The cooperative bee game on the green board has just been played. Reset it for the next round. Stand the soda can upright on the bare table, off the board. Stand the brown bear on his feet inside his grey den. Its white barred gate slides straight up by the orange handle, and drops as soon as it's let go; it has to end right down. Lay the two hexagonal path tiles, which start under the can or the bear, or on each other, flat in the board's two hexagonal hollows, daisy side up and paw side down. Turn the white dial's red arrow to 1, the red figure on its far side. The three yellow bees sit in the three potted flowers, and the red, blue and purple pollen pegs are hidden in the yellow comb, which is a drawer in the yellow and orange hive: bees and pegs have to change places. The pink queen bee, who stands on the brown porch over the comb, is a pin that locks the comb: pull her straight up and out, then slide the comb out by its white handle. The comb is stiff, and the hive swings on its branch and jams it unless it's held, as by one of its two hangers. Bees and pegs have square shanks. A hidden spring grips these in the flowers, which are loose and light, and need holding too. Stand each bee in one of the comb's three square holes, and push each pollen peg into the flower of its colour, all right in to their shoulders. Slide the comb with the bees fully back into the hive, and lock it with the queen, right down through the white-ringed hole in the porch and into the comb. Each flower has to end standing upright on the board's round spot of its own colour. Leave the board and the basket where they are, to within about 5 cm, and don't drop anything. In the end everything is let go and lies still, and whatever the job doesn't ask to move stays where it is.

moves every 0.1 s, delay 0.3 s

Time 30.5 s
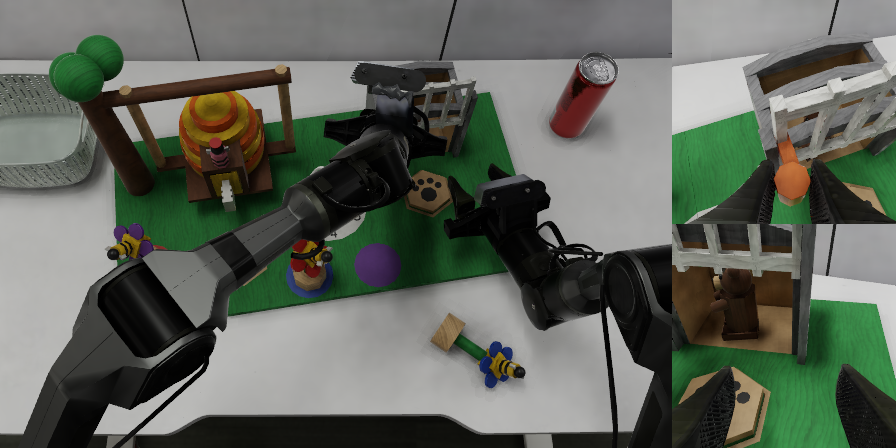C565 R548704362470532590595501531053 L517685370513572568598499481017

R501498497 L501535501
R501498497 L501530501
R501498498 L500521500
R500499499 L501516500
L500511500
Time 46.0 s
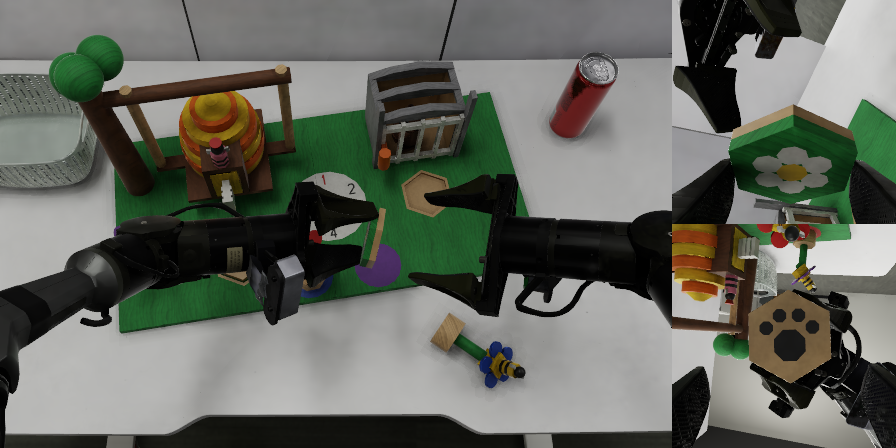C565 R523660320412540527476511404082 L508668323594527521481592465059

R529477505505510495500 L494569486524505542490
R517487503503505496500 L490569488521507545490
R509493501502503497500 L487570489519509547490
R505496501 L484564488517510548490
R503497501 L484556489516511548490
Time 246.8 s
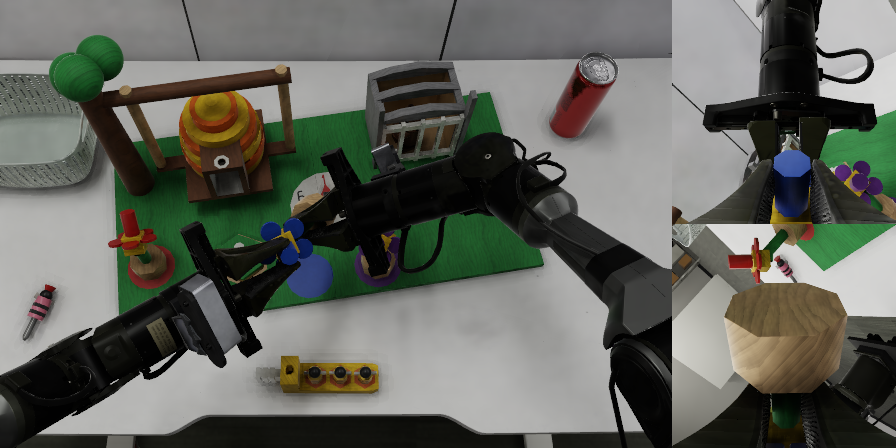C565 R487670326412547495538562431015 L487658315581514557537563432017

R499499497 L494513506497497504490
R499499497 L493513506496496504490
R499499497 L493513506496496504490
R499499497 L494513506496496504490
R499499497 L494512506497496503490
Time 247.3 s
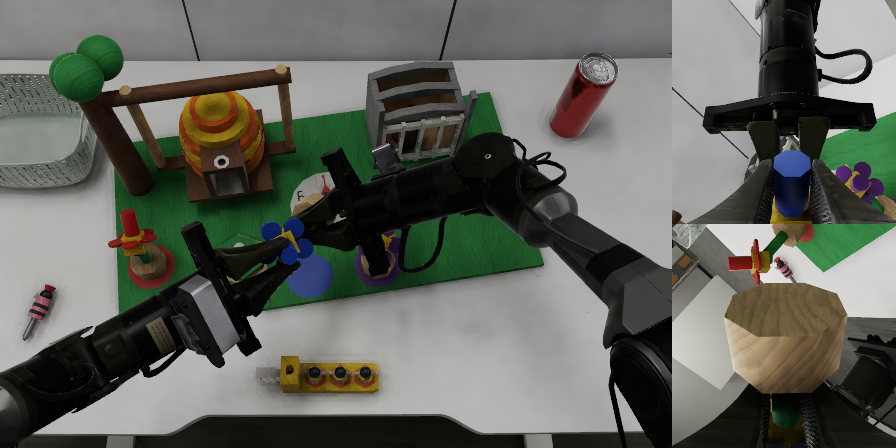C565 R487671327412548495538562431015 L487659315582514556536564432017

R499499497 L494510505497497503490
R499498498 L494510505497497503490
R499498497 L494510505497497503490
R499498497 L494509505497497503490
R499498498 L495508504497497503490
R499498498 L496507503497497503490
R499498498 L497504501498497503490
R499498498 L498501499498497503490
R500498498 L498500498498497503490
L499499499498498502490
R500499501500501501524
R500499502500501500524
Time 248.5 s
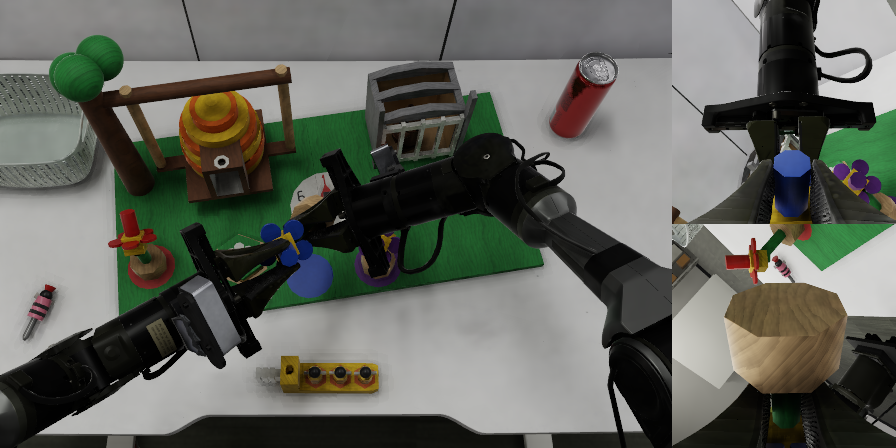C565 R487671326412547493538562431015 L487658315581515557536563432017

R501500503500501500517 L499498501
R501504506 L501492499
R501505506 L502492499
R501504506 L502493499
R501504505 L502493499
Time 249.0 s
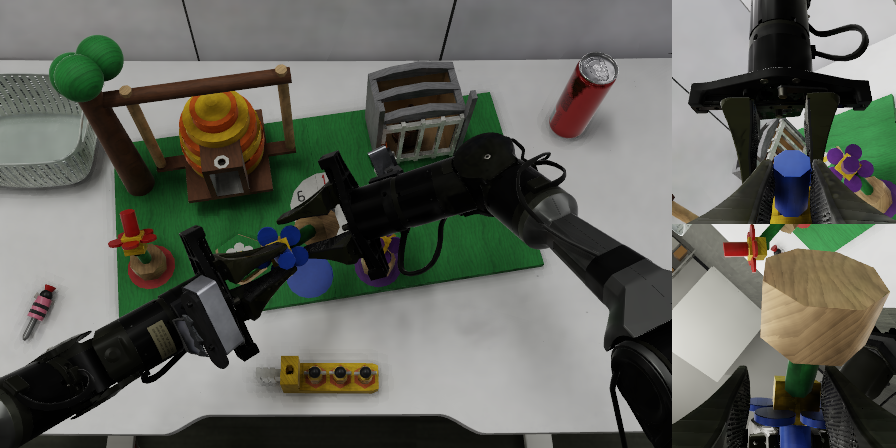C565 R486669324412546492539562432037 L486661315579520558535562430017

R505502505 L501493500
R508500506 L501494499
R516496506 L502495499
R523492506 L502496499
R528490506 L502497499
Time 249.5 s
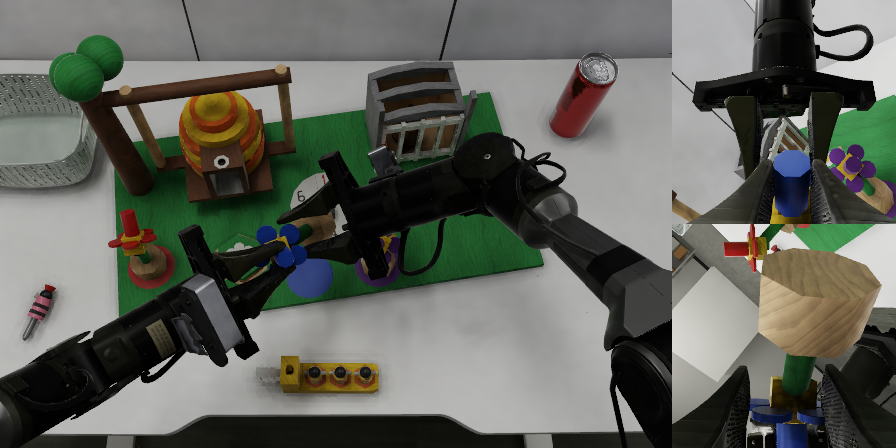C565 R486669324412546492539562432037 L485660315579520559536562431017

R531492507501502498500 L501497499
R526496506501502498500 L501498499
R521499505500502497500
R514495504500503498500 L500502508498497501490
R510489504501504498500 L500506517495494503490
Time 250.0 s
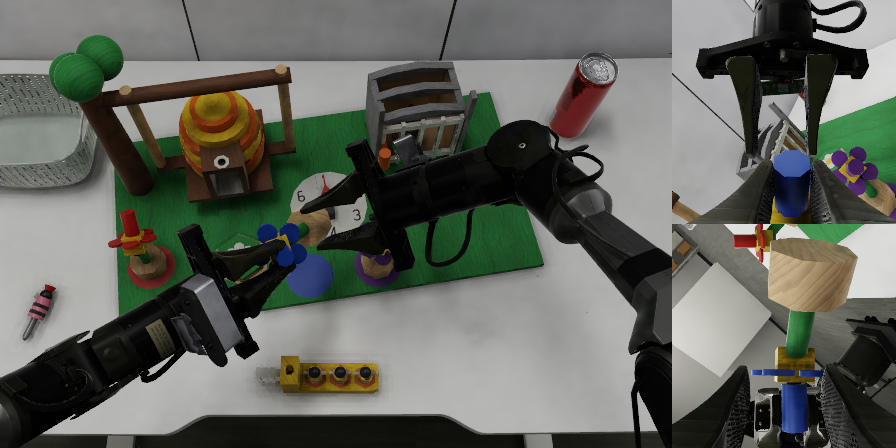C565 R495663325411544492537563432037 L486660315579519559537562431017

R509471506503507500500 L498517534487487506490
R510455507505509501500 L495530548479481509490
R511442508507510502500 L495542550470478511490
R511436509507511502500 L496549545465477511490
R511438508506512502500 L501554531461480510490
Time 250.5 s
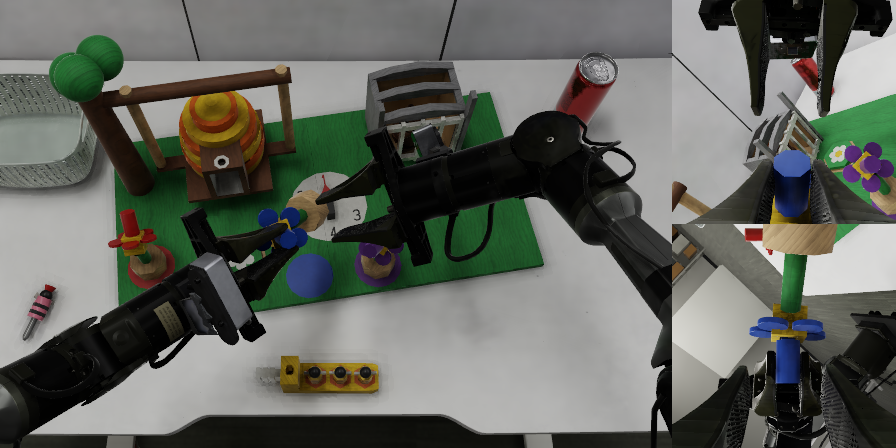C565 R497655325410544495535564432037 L486660322573525564540559430017

R511441508506512502500 L506556518458483509490
R510455508505510502500 L513553502457487506490
R509468509504508501500 L518549491457490504490
R507485509502506500500 L517537485466494502490
R506496510501505499500 L515527483474497502490
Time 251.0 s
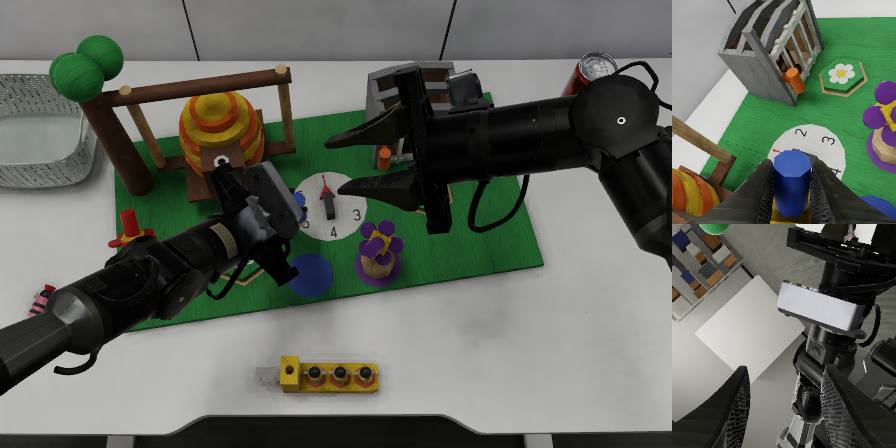C565 R500625325408538511523572435037 L488679339546568556556527422017

R506502510501504499500 L508517487485499501490
R505503510501504499500 L503511492491499501490
R505503509501504499500 L500509495495499501490
R505503509501504499500 L499508497497500501490
R504503507501503499500 L499508497497500501490
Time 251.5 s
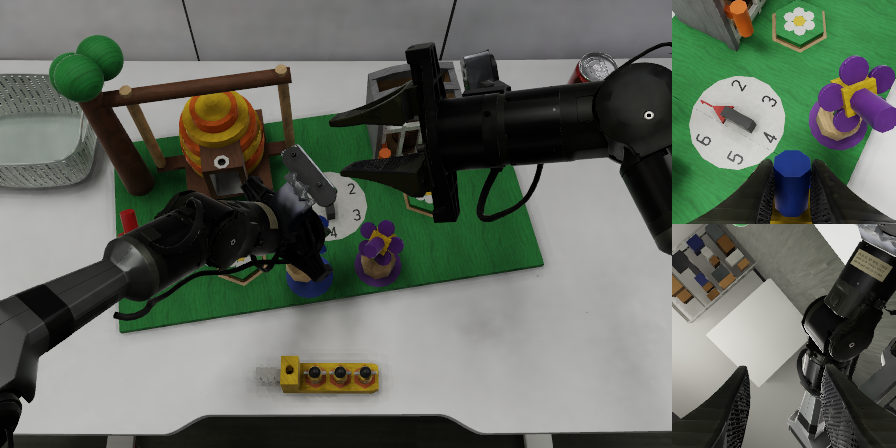C565 R500621325408537513520573435037 L494687335543583535561502421017

R503502506 L499507497497500501490
R501501505 L498506497
R501501504 L498504498
R500501502 L499502499
L499502500
